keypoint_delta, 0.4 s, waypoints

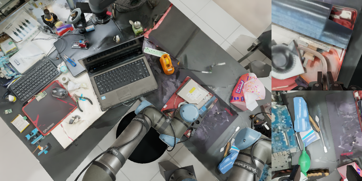R 541 967 6, 0 100 0, -56 0 83, 76. L 217 1195 112, 0 100 0, -44 0 -90, 10. Camera 1241, 0 98 22, 100 0 0

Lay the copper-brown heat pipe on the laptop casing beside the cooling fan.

R500500500498500504503500496 L499510500504501509496501491
